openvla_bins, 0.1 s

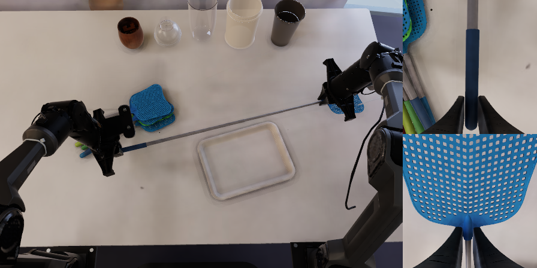R 333 -92 883, -18 29 94, 25 94 -24, 9. L -211 41 818, 20 34 92, 26 89 -38, 13. Camera 858, 0 -38 -93

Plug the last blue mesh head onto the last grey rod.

119 128 128 128 127 127 0 138 126 129 128 128 127 0
